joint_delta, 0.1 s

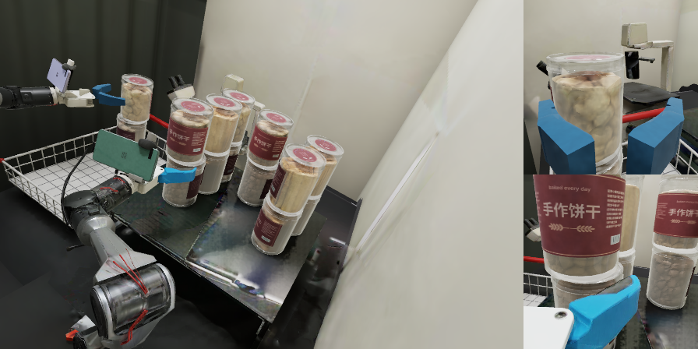R joints 67 61 -40 79 -64 67, 350 -116 336, 99 11 -3, 11 -99 1, 120. L joints 26 94 -70 69 -51 77, 553 288 331, 92 -40 8, -40 -92 -1, 119. Camera -252 -529 800, 84 21 -51, 39 -87 29

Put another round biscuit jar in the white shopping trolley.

R496505503492495506501 L490505510517491493501
